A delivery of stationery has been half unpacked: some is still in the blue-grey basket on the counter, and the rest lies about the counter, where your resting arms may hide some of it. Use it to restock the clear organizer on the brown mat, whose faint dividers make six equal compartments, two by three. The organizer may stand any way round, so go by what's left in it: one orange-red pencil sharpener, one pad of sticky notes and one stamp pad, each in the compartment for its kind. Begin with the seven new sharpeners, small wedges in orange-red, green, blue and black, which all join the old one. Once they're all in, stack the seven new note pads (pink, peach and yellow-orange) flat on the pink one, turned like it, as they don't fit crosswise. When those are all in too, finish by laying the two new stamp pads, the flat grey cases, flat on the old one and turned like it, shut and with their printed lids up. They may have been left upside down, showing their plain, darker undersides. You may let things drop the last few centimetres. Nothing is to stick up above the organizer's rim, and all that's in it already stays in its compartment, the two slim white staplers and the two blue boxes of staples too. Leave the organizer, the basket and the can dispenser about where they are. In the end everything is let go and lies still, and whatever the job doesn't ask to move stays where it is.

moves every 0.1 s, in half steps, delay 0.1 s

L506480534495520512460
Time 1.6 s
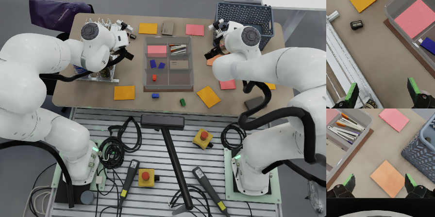C565 R565743439483586548582485555088e607633315 L454752441519589541583508445087e404635330

L512460567489540525460
L518460611482556533461
L521480625480566535472
L523506627476572531481
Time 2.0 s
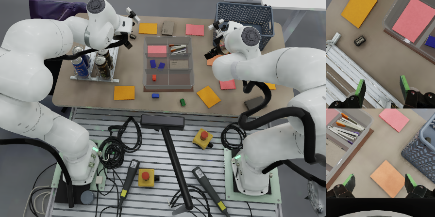C565 R565743439483586548582485555088e607633315 L457746459511596526553517417055e408638343

L523506623473574528491
L518528599473570522500
L515552581475564517500
L510568543483544511500
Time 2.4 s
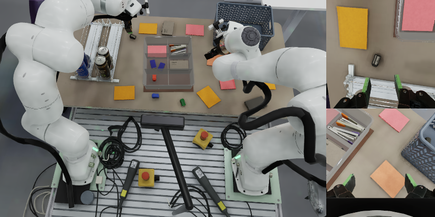C565 R565743439483586548582485555088e607633315 L460751478503600507507507401046e419646366

L507558520488526505500
L500524500496512502500
hold
L500494502
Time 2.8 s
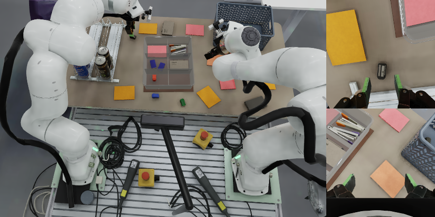C565 R565743439483586548582485555088e607633315 L461761482500600500490500400046e423655376

hold
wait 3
L500524500
L500550500
L502556502
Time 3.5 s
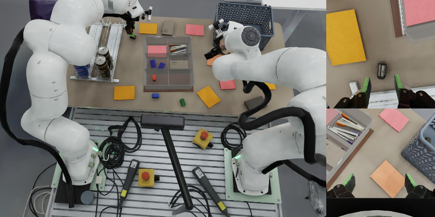C565 R565743439483586548582485555088e607633315 L461765481499600499490499401046e423655377

L502540504
L502508504
hold
hold
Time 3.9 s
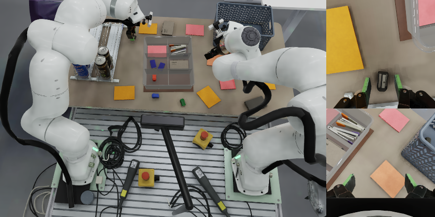C565 R565743439483586548582485555088e607633315 L461770482499600500490500401046e424657379

hold
L500500502500500500460
L500500502500500500460
L500502500500500500460
L500502500500500500470
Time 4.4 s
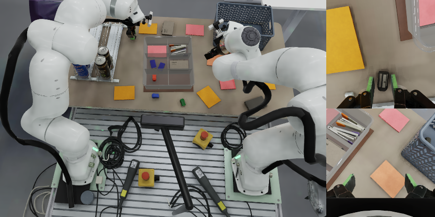C565 R565743439483586548582485555088e607633315 L461770482500600500490500401023e424657379

L500502500500500500480
L500500500500500500484
L500500500500500500484
L504456496500500500484
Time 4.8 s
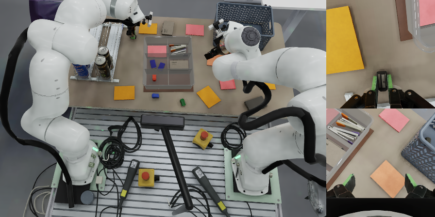C565 R565743439483586548582485555088e607633315 L461770482500600500490500401019e424656378

L506412492
L523384453
L538396420
L558444389
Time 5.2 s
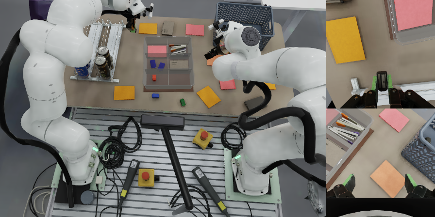C565 R565743439483586548582485555088e607633315 L466750474500600500490500401019e421650369

L559470381
L561492374
L563498376
L563502374
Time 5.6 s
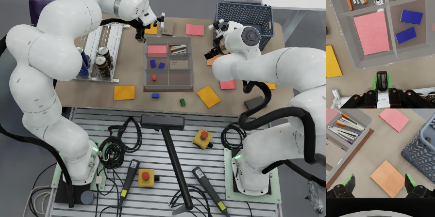C565 R565743439483586548582485555088e607633315 L480746449500600499490499401019e419641355

L563504376
L563508378
L563514378
L554534391
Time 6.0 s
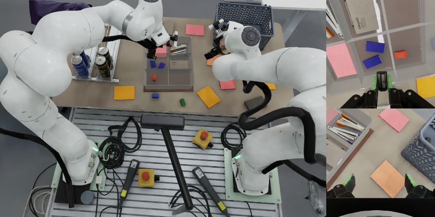C565 R565743439483586548582485555088e607633315 L492747427499600500490500401019e418638345

L549552403
L527562446
L511562479
L498534504
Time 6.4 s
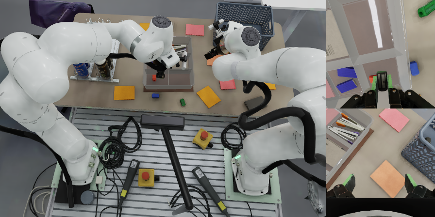C565 R565743439483586548582485555088e607633315 L501759410500600500490500401019e419638342

L498510502
L500492498
L498496496
hold
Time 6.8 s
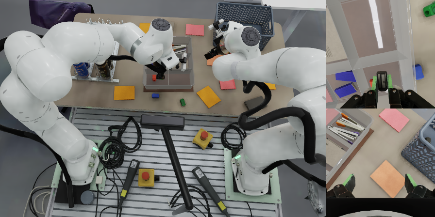C565 R565743439483586548582485555088e607633315 L501760411500600500490500401019e420638344

hold
hold
hold
R521476517480500493500 L500500500500500500527
R540454532461500486500 L500500500500500500527
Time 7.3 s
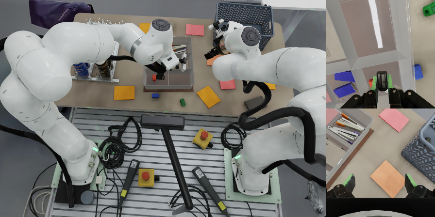C565 R565743439483587547582486556088e606633316 L501760410500600500490500401019e420638343

R557424553447500481500 L509460489500520500527
R555430553445500479500 L521420479500540500518
R544448544451500481500 L551416441500558500509
R538450540459500484500 L575448414498570500500
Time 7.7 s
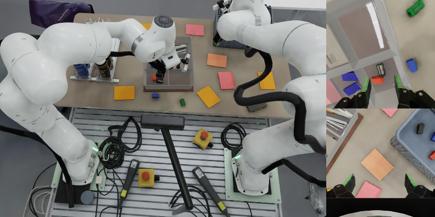C565 R576731447495599514581496558088e605634325 L504750407500600501470501405046e419637340

R519472517480498493500 L592498397496570500500
R506490508494500498500 L591510405498566500500
R500502496 L574540426498564500500
L561566439500562500500
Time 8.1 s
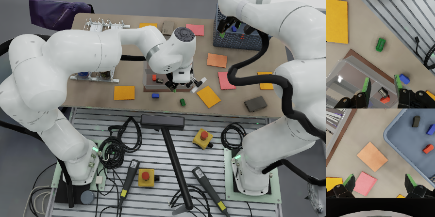C565 R579726451500600500581500559088e603636336 L522748387500600500427500432046e422638339

L533576472500542500500
L514564493500522500500
L498528504500510500500
L500508502
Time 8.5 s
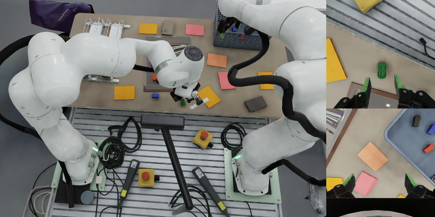C565 R579726450500600500581500559088e603635335 L528762381500600500411500454046e430641343

hold
hold
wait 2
L500522498
L502544496
